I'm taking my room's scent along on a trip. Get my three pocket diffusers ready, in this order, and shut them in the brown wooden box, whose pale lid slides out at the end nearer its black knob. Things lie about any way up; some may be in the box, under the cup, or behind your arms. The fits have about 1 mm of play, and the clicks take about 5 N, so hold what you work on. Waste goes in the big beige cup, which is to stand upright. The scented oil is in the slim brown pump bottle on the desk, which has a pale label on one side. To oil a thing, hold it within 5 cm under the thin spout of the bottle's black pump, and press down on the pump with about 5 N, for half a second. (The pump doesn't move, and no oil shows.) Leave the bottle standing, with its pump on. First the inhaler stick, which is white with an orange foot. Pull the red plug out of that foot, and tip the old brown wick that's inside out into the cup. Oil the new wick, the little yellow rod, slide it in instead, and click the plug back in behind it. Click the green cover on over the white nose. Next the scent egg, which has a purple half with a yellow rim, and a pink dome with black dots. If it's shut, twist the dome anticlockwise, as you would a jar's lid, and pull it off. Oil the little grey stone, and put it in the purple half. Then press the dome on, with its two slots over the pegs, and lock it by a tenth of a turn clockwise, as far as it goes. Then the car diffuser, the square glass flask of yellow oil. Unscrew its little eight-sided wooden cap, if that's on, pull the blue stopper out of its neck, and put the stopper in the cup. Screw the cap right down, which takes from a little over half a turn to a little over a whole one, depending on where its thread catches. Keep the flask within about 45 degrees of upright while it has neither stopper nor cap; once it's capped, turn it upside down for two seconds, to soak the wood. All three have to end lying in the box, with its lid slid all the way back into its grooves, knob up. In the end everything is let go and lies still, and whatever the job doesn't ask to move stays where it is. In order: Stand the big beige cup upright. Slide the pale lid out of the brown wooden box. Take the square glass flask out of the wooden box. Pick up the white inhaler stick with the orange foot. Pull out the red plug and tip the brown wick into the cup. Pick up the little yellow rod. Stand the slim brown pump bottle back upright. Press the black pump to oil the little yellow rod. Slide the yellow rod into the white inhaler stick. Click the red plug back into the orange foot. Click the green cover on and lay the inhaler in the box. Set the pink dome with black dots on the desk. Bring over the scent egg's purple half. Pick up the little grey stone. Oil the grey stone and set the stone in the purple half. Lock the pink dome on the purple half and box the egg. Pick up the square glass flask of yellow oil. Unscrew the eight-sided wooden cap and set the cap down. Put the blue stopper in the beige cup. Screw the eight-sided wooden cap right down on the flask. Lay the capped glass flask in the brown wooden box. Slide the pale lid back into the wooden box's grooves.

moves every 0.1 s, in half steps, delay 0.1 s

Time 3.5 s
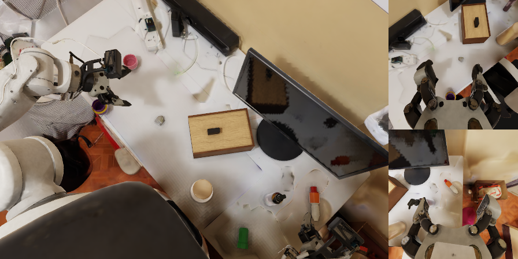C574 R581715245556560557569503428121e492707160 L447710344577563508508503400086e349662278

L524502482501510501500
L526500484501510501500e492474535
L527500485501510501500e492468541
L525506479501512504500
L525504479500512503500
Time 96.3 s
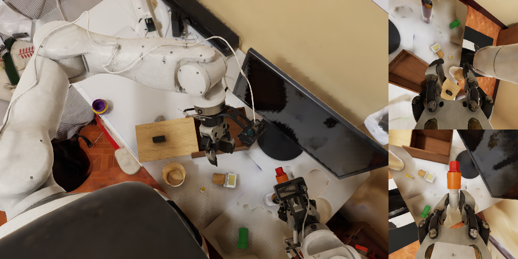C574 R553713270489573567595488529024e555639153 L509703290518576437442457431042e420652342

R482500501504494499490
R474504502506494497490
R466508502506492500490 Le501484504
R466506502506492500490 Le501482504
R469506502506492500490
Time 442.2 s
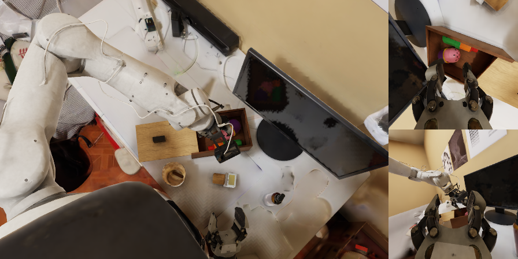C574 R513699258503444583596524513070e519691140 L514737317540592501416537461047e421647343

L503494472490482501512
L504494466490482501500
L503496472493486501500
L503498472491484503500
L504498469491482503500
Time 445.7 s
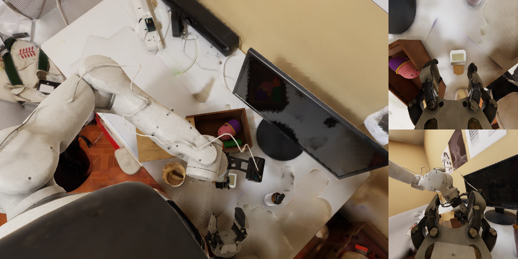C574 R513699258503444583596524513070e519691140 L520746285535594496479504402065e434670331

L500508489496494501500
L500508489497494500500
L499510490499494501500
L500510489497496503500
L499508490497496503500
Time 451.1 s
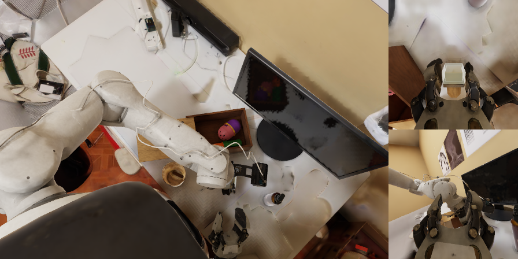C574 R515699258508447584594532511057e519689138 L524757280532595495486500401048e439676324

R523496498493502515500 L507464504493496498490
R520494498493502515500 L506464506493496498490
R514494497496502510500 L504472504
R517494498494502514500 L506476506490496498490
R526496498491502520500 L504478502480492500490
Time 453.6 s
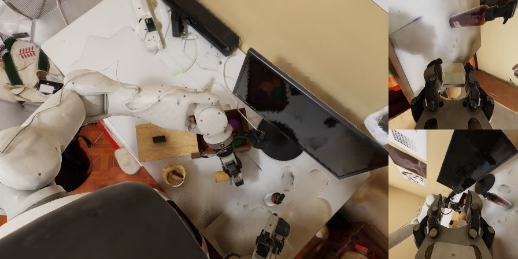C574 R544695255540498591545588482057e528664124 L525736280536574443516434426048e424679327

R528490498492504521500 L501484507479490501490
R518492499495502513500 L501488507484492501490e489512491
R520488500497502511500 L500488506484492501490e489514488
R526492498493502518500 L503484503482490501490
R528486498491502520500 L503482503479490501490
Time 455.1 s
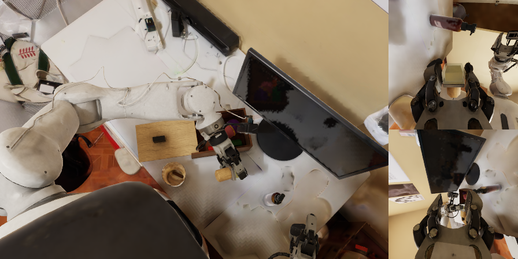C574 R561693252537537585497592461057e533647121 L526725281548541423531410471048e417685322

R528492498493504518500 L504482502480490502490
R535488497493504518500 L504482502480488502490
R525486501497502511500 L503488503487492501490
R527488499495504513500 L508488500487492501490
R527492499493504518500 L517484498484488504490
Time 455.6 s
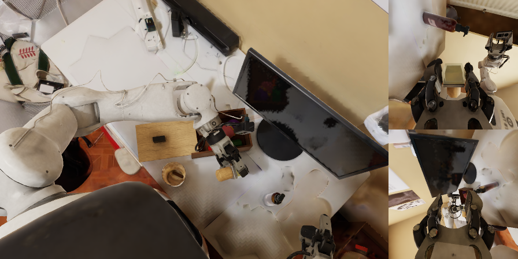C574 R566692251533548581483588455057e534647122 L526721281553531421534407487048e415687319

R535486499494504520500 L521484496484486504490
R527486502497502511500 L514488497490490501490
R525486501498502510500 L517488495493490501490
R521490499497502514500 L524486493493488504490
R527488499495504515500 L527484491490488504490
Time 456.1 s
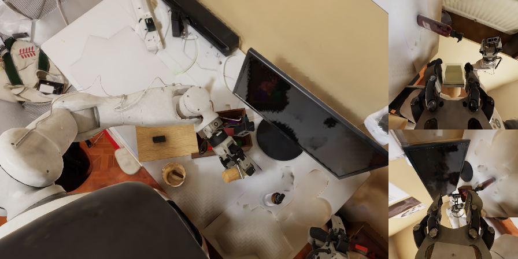C574 R571691250526557578470581450057e535651124 L531719280561525425539408500048e415689317

R527488502495504515500 L528484492491488503490e506516478
R523488503497502508500 L520488495494492503490
R520490500498502507500 L521488493497492503490
R517492500497502511500 L527490494498488504490
R520492500497502511500 L529486489497488503490
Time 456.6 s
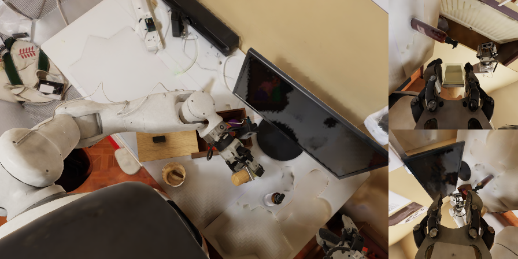C574 R575690250520564574460574447057e537655128 L537718279566525430543410509048e417692313

R521488502498504510500 L529486489497490503490
R520492500497504511500e514496514 L528488492496490504490
R520492500497502511500e517490515 L528486492496490504490
R516494499 L528486492497488503490
R510494502 L530486491498488504490
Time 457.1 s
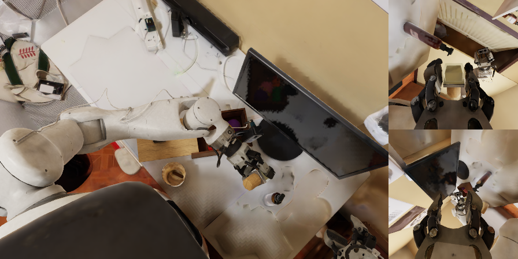C574 R579689249515568571452568445057e540656131 L544716277572526436546412515048e419694309

L529488489498490504490
Re503484497 L530486491497490503490
Re504480496 L531486492497490503490
R504496499 L531486492497490503490
R503496500 L520486495499492501490
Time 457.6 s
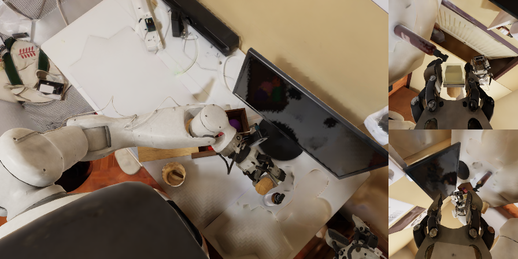C574 R579689250515569571452568445057e541654131 L551715275576529442549415522048e423696304

L521486496499492501490
L526488495498490504490
L530488491497490506490
Re503484497 L531486492497490503490
Re503482497 L531484492497488503490
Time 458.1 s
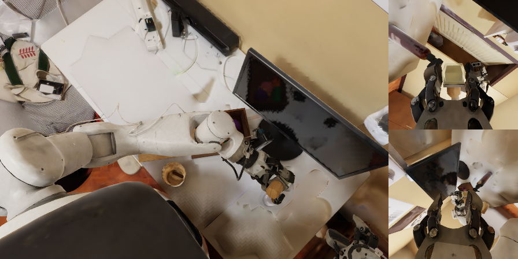C574 R579689250515568571451568445057e541654131 L557714273580532449550418527048e427698300

R504498499 L531486495498488504490
L521486496499492501490
L521488496499492501490
L527490496498490504490
L530488491497490506490
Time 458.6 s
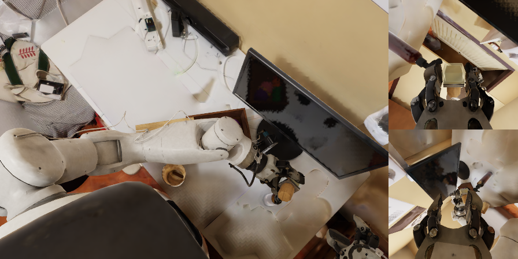C574 R580689250515568571451568445057e541651131 L563713272583535455551420533048e431699294

L530486494498490504490
L531484495497488503490
Re501486499 L531486495497488503490
Re501486499 L523488495499492501490
L523490498500492503490
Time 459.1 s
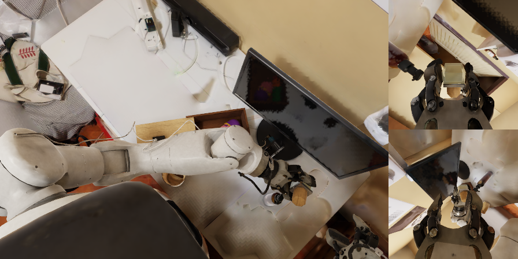C574 R580689250515568571451568445057e541651131 L570711270585538462551424539048e437699288

L527490499498490504490e524492493
L531486495498490504490e528490492
L531486492500490503490
L529486489498490504490
L526488492498492504490
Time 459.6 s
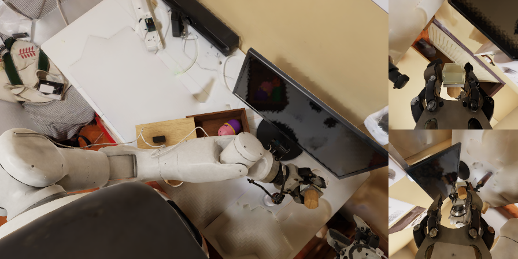C574 R580689250515568571452568445057e541650131 L576711268586541470551427544048e443697284

L524486496499492501490e523490501
L523488498499492501490e518490507
L520492498500494503490
Re501488499 L518492499500494503490
Re501486499 L517488498
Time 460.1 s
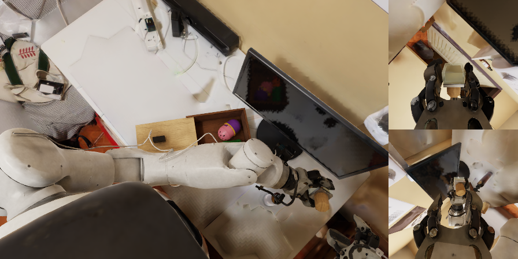C574 R580689250515568571451568445057e541650131 L581710267586544475551429549048e447695282

L516488499500494500490e514490512
L514490500500494500490e512490516
L513492499501496501490
L511494503
L513490499500496500490
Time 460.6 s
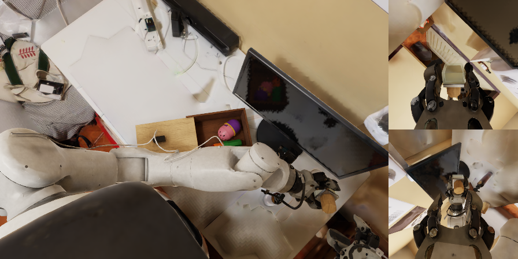C574 R580689250515568571451568445057e542648130 L584709266586546478550431552048e450694282

L511490500
L513490499500496500490e512490516
L513492502501496501490e514488520
L511492503503496500490
L511494503500496500490
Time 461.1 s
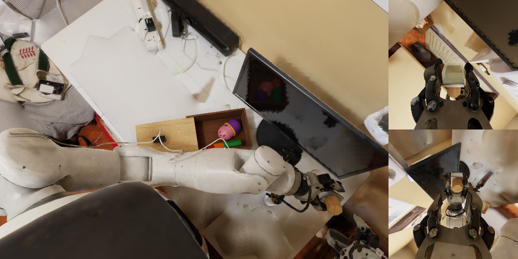C574 R580689250515568571451568445057e542648130 L586708266586547480549432554048e453692283

L511492497499496501490
L513490499
L511490500e511490517
Re501490499 L506492503e505492520
Re501490499 L501494507
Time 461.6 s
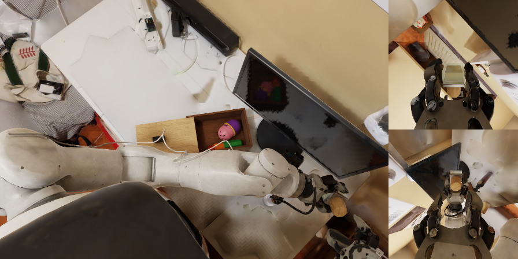C574 R580689250515568571451568445057e542648130 L588708265586547481549433556048e455691283

L501496504
L503494503
L503494503
L501494504
L501494504
L501494504
L503494503
L503494503
L501494501
L501496501
L501496501
L501496501
L501496501
L501496501
L501496501
hold
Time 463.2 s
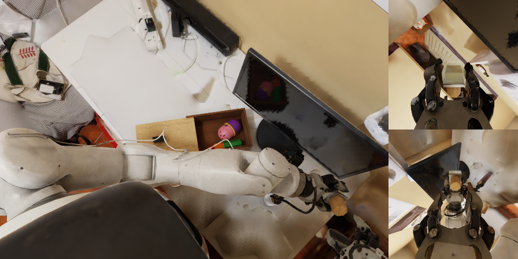C574 R580689250515568571451568445057e542647131 L588708265586547482549432555048e455690284

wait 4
R500508508
R501518516500500497500
R501528524
R499534525500498497500
R500524520
R498520516
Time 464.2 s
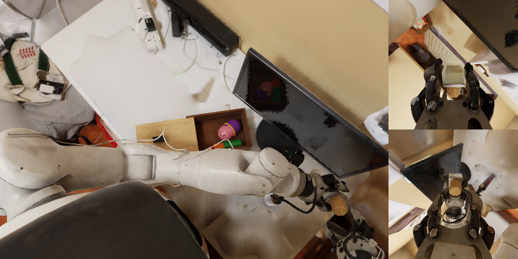C574 R581693254517567572453570446057e544649134 L588707265586547482549432555048e455690284

R502518517
R502520517
R501512510
R501510507
R501510507
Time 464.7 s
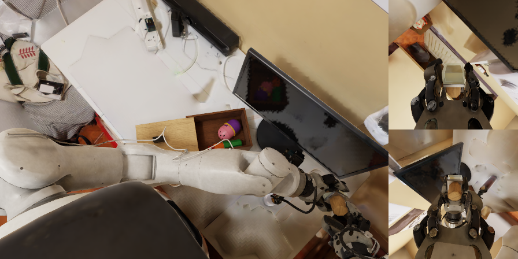C574 R581696257516567572453570445057e545651136 L588707265586547482549432555048e455690284

R501514510
R501514510
R501514510
R500508506500500500460e506494506
R500504503500500500460e503492503
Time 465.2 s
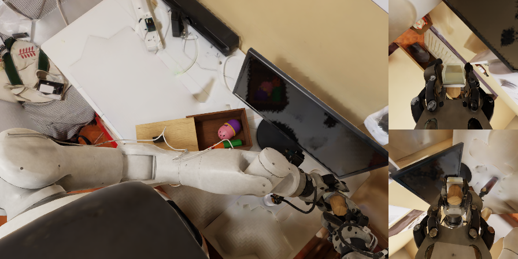C574 R581699260516567572453570445051e546653138 L588707265586547482549432555048e455690284

R500500500500500500460
R500500500500500500466
R500500500499500501466
R500500500499500501466
hold
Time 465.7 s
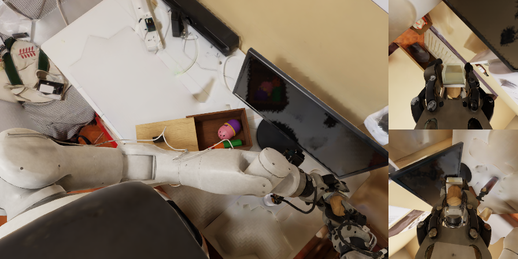C574 R581699260516567572453569445035e547652139 L588707265586547482549432555048e455690284

hold
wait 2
R500500500496484482490
R500500500494470467490
R499500499488450447490
R500500497483436430490
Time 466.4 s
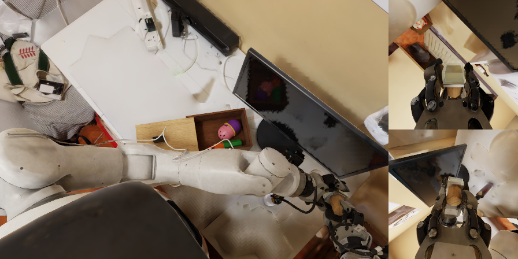C574 R582699260516567572475574437035e547651139 L588707265586547482549432555048e455690284

R499500496480428425490
R499500496479426423490
R499498496480428425490
R500498497482430426490
R500500497482430426490
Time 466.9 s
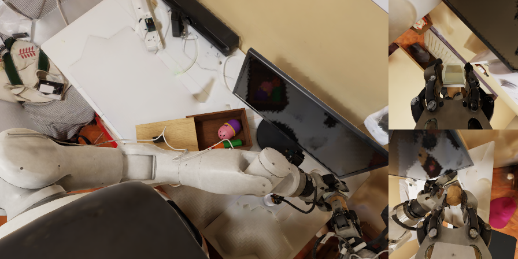C574 R582699260516568572564548440035e548647139 L588707265586547482549432555048e455690284

R500500497482430426490
R499498496482430426490
R500498494482432426490e496504496
R499498496483432427490e496508496
R500500497483430427490
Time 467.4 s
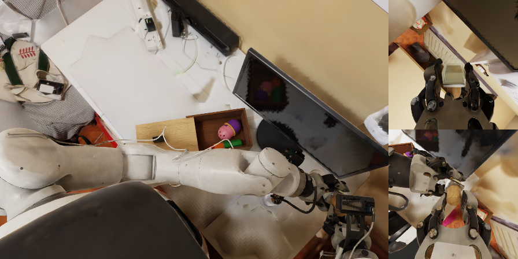C574 R582698259517568571598481495035e548646139 L588707265586547482549432555048e455690284

R500500497482430426490
R500500497482432426490
R499500496483432427490
R499500496483430427490
R499500496482430426490
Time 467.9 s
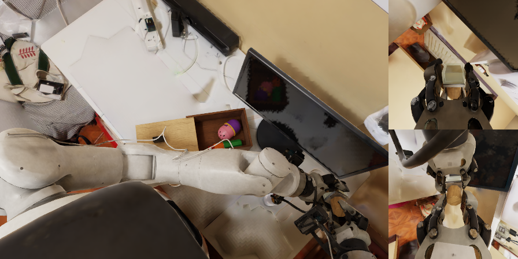C574 R582698259517568572548431554035e548645138 L588707265586547482549432555048e455690284

R499500496482430426490
R499500496480428425490
R499500496481428422490
R499500496481428422490
R499500496482430426490
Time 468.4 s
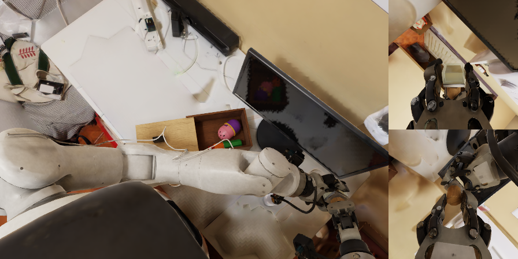C574 R582697259517567572456440567035e548643138 L588707265586547482549432555048e455690284

R500500497488460459490e497504497
R500500497496490490490e499508499
hold
hold
hold
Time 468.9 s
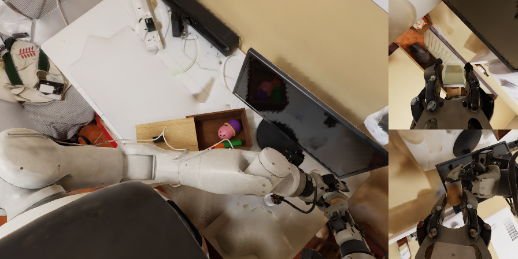C574 R581697259517568572428459556035e547643137 L588707265586547482549432555048e455690284

R500500497
R499498496
R499496493
R499494493
R499496496
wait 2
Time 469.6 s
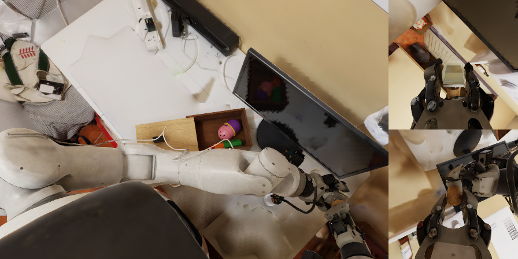C574 R581696258517568572428459556035e547642136 L588707265586547482549432555048e455690284

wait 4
R499496493
R497490489
R496484484
R495480483
R496484484
R495486483500502500490 Le502496517
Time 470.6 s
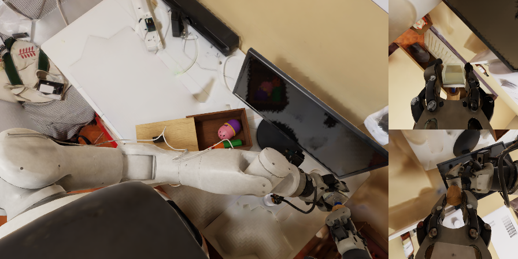C574 R580693254517568572428459556035e545642133 L588707265586547482549432555048e455690285

R493486479500504503490 Le502494520
R495490486
R495504489498510504490
R489518488497518508490
R485524487496518510490
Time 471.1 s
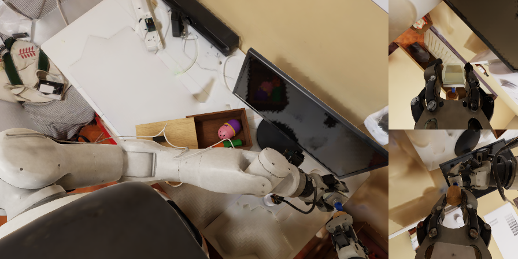C574 R579692250520569570433457561035e542641130 L588707265586547482549432555048e455690287

R486518491497510506490
R489518491498512507490 Le503494514
R489524488497518508490 Le502494517
R483528488496518510490
R483524491496514510490
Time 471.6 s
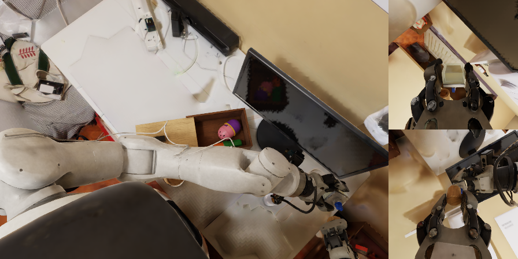C574 R577696248525572565446455571035e542642129 L588707265586547482549432555048e455689289

R486524491496514510490
R486526491496518510490
R482526490497518511490
R485522493497514508490
R489522491497514508490
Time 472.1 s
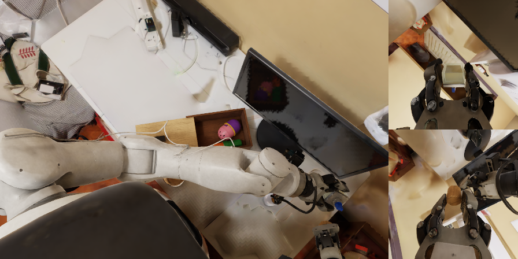C574 R574702245528576558462453580035e542642130 L588707265586547482549432555048e455689289

R486524491497518508490 Le503494511
R483526488496518510490 Le503494514
R483522494497514508490
R487520493497514508490
R485524490496516510490
